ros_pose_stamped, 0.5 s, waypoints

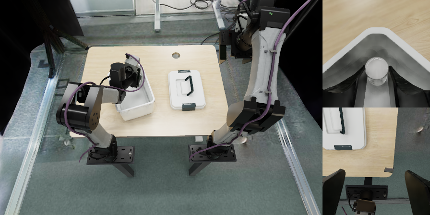R 281 -275 307, 47 1 -88, 0 -100 -1, 87. L 388 119 81, 83 -40 -38, -44 -90 -3, 30. Camera -199 8 838, 47 -1 -88, -2 -100 0
right_pose: {position: {x: 0.2806, y: -0.2753, z: 0.3068}, orientation: {x: -0.970, y: 0.001, z: -0.242, w: 0.005}}
right_gripper: {position: 0.0869}
left_pose: {position: {x: 0.3882, y: 0.1185, z: 0.0815}, orientation: {x: 0.808, y: -0.197, z: 0.544, w: 0.113}}
left_gripper: {position: 0.0297}

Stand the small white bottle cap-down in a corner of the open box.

right_pose: {position: {x: 0.2804, y: -0.2752, z: 0.3068}, orientation: {x: -0.970, y: 0.001, z: -0.242, w: 0.006}}
right_gripper: {position: 0.0870}
left_pose: {position: {x: 0.3878, y: 0.1171, z: 0.0815}, orientation: {x: 0.806, y: -0.203, z: 0.544, w: 0.114}}
left_gripper: {position: 0.0422}
